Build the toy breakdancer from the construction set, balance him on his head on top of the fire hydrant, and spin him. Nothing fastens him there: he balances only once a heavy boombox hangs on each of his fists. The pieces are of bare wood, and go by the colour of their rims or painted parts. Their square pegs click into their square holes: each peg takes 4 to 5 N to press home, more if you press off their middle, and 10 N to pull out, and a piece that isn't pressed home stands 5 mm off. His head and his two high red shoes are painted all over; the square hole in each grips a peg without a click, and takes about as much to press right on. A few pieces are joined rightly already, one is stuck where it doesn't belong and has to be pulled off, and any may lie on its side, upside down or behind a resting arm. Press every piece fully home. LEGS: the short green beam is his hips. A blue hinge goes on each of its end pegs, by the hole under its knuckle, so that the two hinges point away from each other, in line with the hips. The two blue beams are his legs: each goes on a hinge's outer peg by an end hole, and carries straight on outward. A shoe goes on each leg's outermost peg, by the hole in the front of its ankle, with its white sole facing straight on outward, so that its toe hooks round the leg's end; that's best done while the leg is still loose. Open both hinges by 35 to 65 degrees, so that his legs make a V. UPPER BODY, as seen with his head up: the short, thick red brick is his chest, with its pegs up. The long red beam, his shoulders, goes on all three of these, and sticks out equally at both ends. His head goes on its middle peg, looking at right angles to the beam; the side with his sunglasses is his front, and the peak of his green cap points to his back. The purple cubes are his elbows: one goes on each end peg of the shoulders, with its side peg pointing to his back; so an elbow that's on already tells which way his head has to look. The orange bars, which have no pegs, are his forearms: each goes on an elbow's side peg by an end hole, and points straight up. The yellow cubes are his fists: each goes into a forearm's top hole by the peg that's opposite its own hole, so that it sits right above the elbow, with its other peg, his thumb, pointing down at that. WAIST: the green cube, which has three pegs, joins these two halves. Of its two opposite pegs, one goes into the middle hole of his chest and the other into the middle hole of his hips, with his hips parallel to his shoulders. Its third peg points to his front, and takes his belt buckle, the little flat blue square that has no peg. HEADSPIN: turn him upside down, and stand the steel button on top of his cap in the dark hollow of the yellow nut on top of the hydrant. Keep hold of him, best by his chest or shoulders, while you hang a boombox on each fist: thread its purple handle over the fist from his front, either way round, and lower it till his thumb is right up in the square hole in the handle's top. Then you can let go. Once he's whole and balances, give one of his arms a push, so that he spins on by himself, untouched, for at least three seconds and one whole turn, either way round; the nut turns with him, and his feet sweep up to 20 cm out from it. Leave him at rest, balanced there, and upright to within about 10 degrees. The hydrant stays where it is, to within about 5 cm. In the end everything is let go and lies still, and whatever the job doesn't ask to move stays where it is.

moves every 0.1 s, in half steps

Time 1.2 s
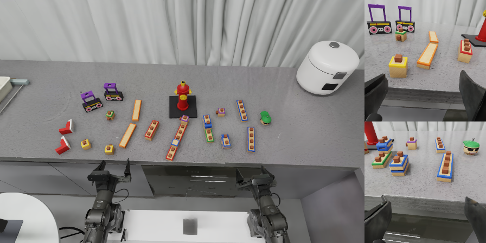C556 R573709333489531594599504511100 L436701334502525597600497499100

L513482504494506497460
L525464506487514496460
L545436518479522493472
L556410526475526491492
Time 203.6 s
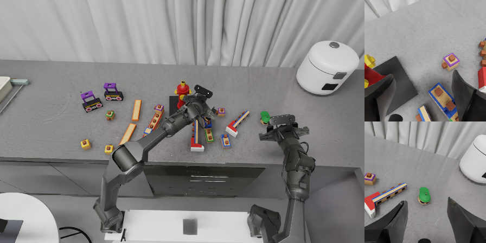C556 R593665362511543589596474501054 L526678396529566570584517449074

R457508505491494517500 L346408571534478509478
R457508505491494517500 L341410556534478512489
R459508503491496517500 L336410549534478515500
R460514502490496515500 L332414534534478518500
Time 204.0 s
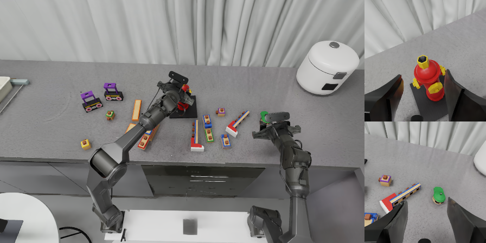C556 R585666364503548588599484505054 L499662404516553584589529465058

R462518504488498514500 L330416525532478519500
R463524502487498512500 L330422511532478522500
R465526504487498512500 L330424500531478523500
R466530502488500511500 L333430483531478529500
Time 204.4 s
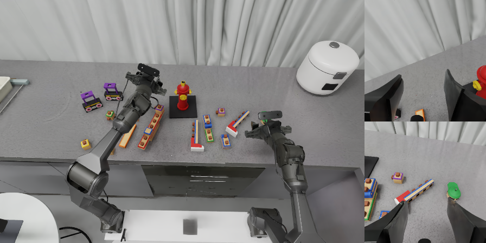C556 R578670364497554584600494508054 L469646403499536593589542484058

R466532502487500510500 L335434473528476532500
R467538501486500508500 L337444460525474534500
R467544501484500507500 L337454452523474536500
R468552498483500505500 L355524476511484531500
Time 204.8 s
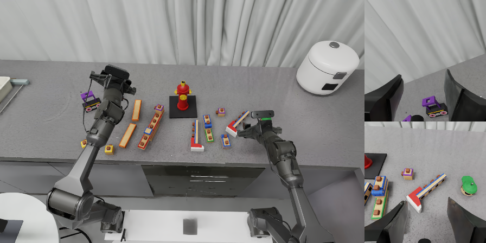C556 R571675366493559580600502508054 L440633394481518597582556506058

R468560495482502504500 L371590505498494527500
R468564492483502503500 L409664538481506510500
R469562491483502503500 L438702554472514491500
R469560491484500501500 L454718544468518470500
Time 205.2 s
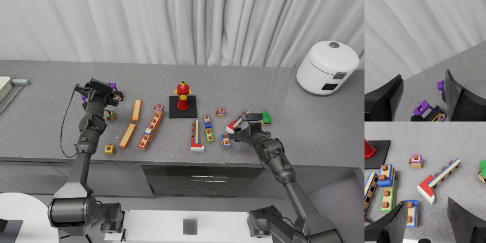C556 R563685365490567573599507507054 L424652394482520596579561502058

R469556491486500500500 L454730530467518457500
R469554488487498496500 L453728501467514443500
R471554487487500496500 L457718478470510432500
R476548487490500496500 L468678467477504433500
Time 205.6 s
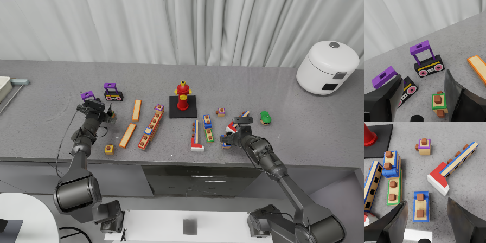C556 R556694363488573567599510506054 L416684392499537593591538486058

R482540487493500496500 L475642466483500436500
R490530487496498493500 L481602471490496446500
R495526489497498491500 L486578477492494452500
R502520490497498491500 L488560484494492462500
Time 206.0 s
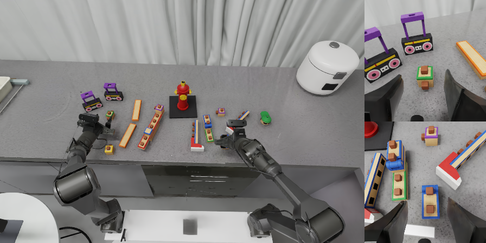C556 R552698362488575565599512505054 L414696385509540591597516483058

R504516490497498491500 L487552490494492467500
R509512492500498492500 L489544497496492473500
R511510492500498492500 L489540500496492476500
R513508493502498490500 L489534505495492480500
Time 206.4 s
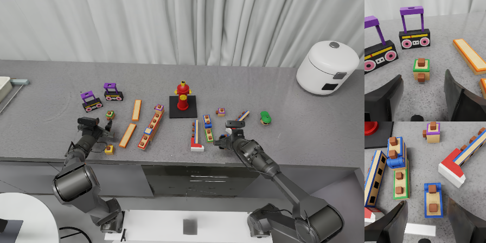C556 R551700362487576564599512505054 L414698383512540591598510482058

R516506493502498490500 L487530507495490480500
R516504493502498490500 L486530508495490483500
R516504493500498489500 L486528508495492483500
R516504493500498489500 L486528508496492484500
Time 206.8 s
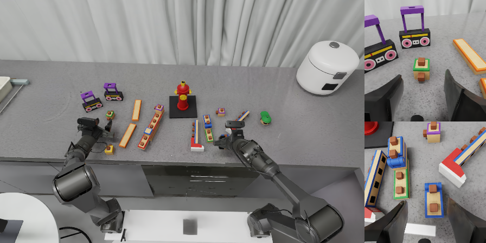C556 R551700362488576564599512505054 L414698383512540591598509482058

R517504495502498490500 L487528510496492484500
R517504495502498490500 L487528510496490484500
R517504495502498490500 L487528510495490483500
R516504493502498490500 L487528510495490483500
R516504493502498490500 L487528510496490484500
R516504493500498489500 L487528510496490484500
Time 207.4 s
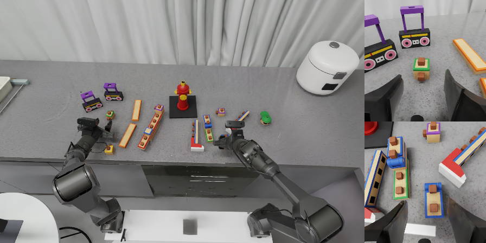C556 R551700362488576564599512504054 L414698383513540591598509482058

R516504493500496489500 L484528510496490484500
R517504495502496490500 L484528510496490484500
R519502493502498490500 L484528510496490484500
R516502493502498490500 L487528510496490484500
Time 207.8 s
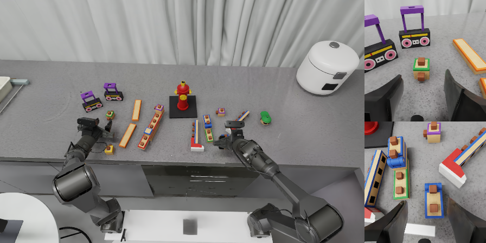C556 R551700362488576564599512505054 L414698383513540591598509482058

R516504493500498492500 L487528510496490484500
R516504493500498492500 L487528510496490484500
R516502493502498490500 L484528510495490483500
R517504492500498492500 L484528510496490484500
R516504493500498492500 L487528510496490484500
R516504493500498492500 L487528510496490484500
R516504493500498492500 L487528510495490483500
R517502492500498492500 L484528510496490484500
R516502493500498492500 L484528510496490484500
R517502495500500492500 L487528510496490484500
R519502493500500492500 L487528510496490484500
R519502493500500492500 L487528510496490484500
R519504493502498490500 L484528510495490483500
R519502493500500492500 L484528510496490484500
R519502493500500492500 L487528510496490484500
R519502493500500492500 L487528510496490484500
R519502493500500492500 L487528510496490484500
R519504493500500492500 L484528510496490484500
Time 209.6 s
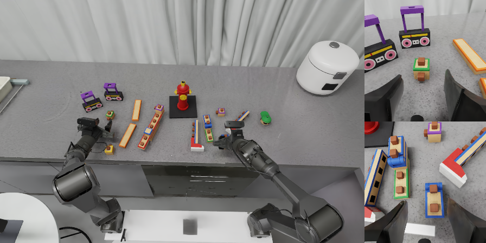C556 R551700361488576564599511506054 L414698383513540591598509482058

R516502493500500492500 L484528510495490483500
R514502495502500493500 L484528510495490483500
R511500495 L487528510496490484500
R510500496 L487528510496490484500
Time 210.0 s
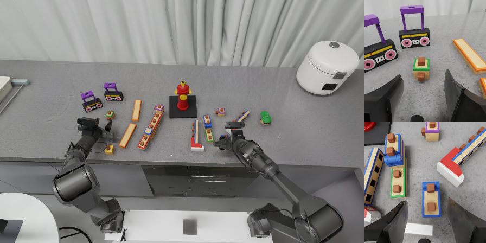C556 R552701361489576564599510506054 L414698383513540591598509482058

R509498494 L487528510496492484500
R507498496 L487528510496490484500
R507498496 L487528510496490484500
R507498496 L487528510496490484500
R507498496 L484528510496490484500
R507498496 L484528510496490484500
R507498496 L484528510496490484500
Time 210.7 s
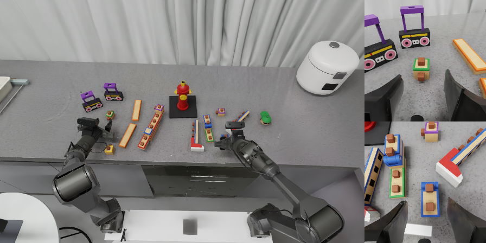C556 R552700361490576564599509506054 L414698383513540591598509482058

R504500496 L487528510496490484500
R503500497 L487528510496490484500
L489522508496492487500
L490520507497494489500
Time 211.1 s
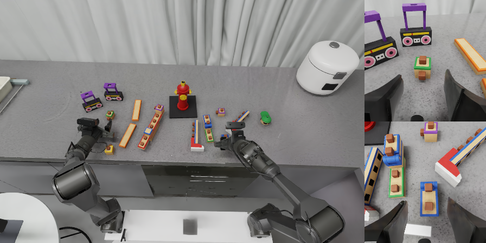C556 R552700361490576564599508506054 L414700383512540591598507484058

L490520507497494489500
L491518506497494489500
L491516506497494489500
L491516506497494489500
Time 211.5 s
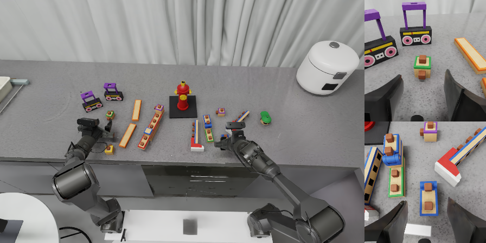C556 R553700361490576564600508506054 L414700383512541591598506484058

L493516507499494490500
L493516507499494490500
R500516508494500497500 L492526524496494487500
R500532520489502494500 L494534542496494484500
R499544528485504493500 L493540556497496483500
R501542533485506493500 L493536559499496484500
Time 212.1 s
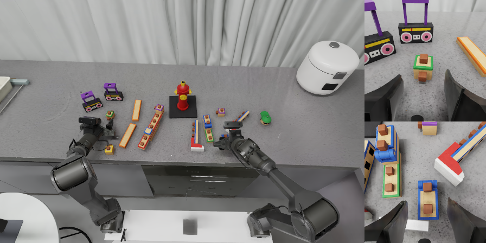C556 R552705363493580560600505505054 L413704388514542590599502484058

R502530526490504496500 L493528548499494487500
R502524523492504497500 L498520541502496490500
R502522520493504498500 L498516538502498493500
R500520520493504498500 L498516535500500494500
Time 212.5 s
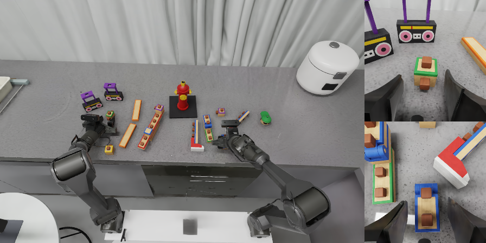C556 R553710365497583555600502503054 L413707393516542589599499483058

R500512514 L498512527500498494500
R500508514 L498512524500498494500
R500508514497504500500 L501512524500498494500
R501510516 L500512525500498494500
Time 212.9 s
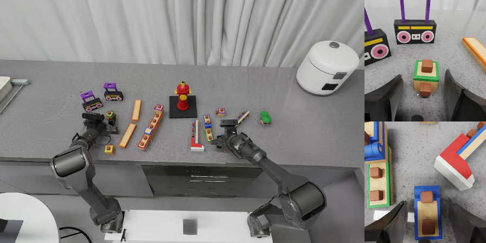C556 R552713367498585553600501503054 L414708396517542589598499481058

R501510516497504500500 L500512525500498494500
R501510516497502500500 L498512527500498494500
R501504513 L498510521500498494500
R503500511 L495508515500496494500
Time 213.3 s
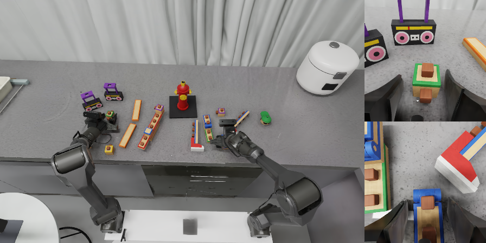C556 R552715368499586551600500502054 L414709398518542589598499480058

R503496509 L497508511500496494500
R501494507 L497506511500496494500
R501494507 L497506511500496494500
R500496506 L497506511500496494500
R500496506 L497506511500496494500
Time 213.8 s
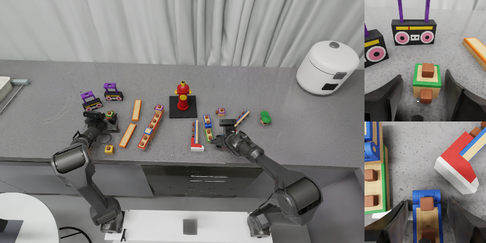C556 R553715368499586551600500502054 L414709398518542589598499480058

R500496506 L497506511500496494500
R500496506 L497504508500496494500
R500496506 L497502506501496496500
R500496506
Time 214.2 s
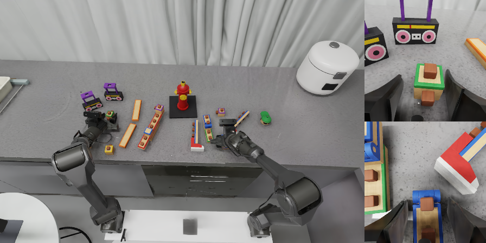C556 R553715368499586552600500502054 L414710399518542589598497482058

R500496506
R499498504
hold
hold
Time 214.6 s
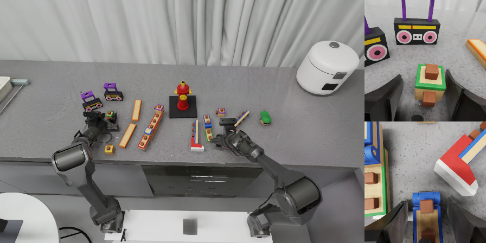C556 R553715369499586552600500502054 L414710399517542589598497482058

L503496497
L504492496
L506490494
L506490494503502500500
L506490494
L506492494
L506490494
L506490494
L504492496
L504492496
L506492494
L506492494
L506492494
L504490496
L504490496
L504492496
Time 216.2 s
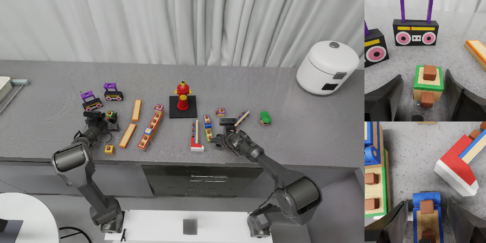C556 R552715369499586552600501502054 L414709399518541589598497482058

L504494496
L503494497
L503494497
L503494497
L503494497
L503494497
L503494497
L503496497
hold
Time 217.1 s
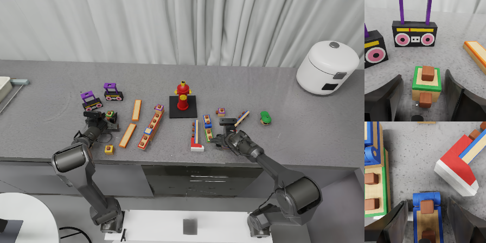C556 R552715369499586552600501502054 L415709399518541590598497482058

hold
hold
R501500499500500500460 L499498499500500500460
R500500500500500500460 L499498499500500500460
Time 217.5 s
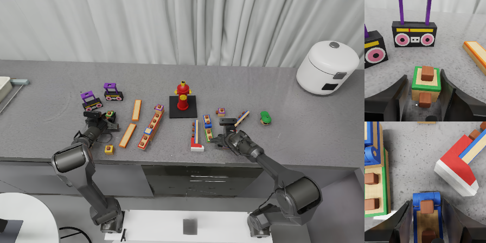C556 R552715369499586552600501502036 L415708399518540590598497482037

R500500500500502500460 L499500499500500500460
R500500500500502500469 L499502499497500500470
R501500499500500500469 L500502500497500500470
R501500499499500499469 L497500500500500500470
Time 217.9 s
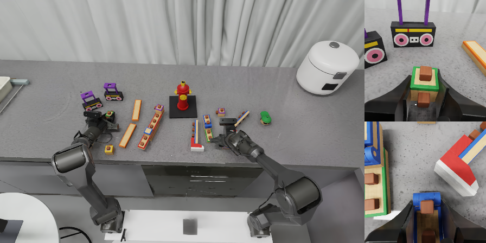C556 R552715369499586552600501502031 L415708399518541589598498481031

hold
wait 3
R503474497
R503448497
R468428498506494503490
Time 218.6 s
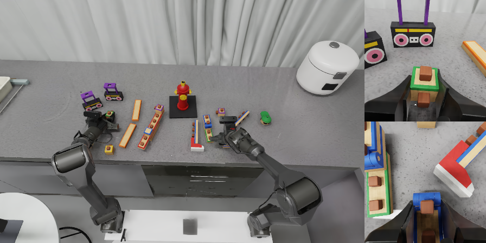C556 R552711369499586551600500501031 L415708399519541589598498481031

R434418497513488507490
R417430494515486510490
R417444491517486512490
R438470493511490506490
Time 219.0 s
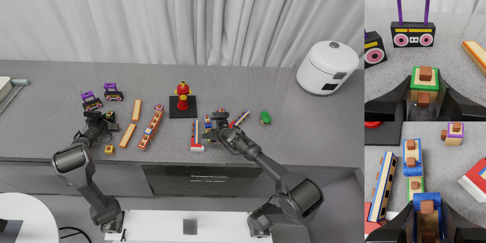C556 R539701369491583556599505509031 L415708399519541589598498481031

R455486496507492502490
R475500500503496500490
R487512501500498497490
R494512503
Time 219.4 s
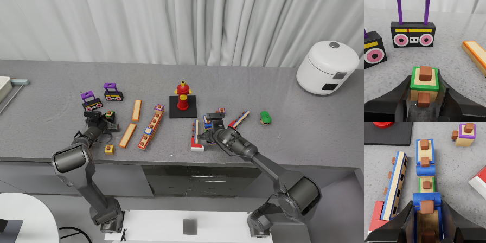C556 R536702368490582556599505510031 L415708399519541589598498481031

R496508501500498497490
R496502501
R496500501
R496498501
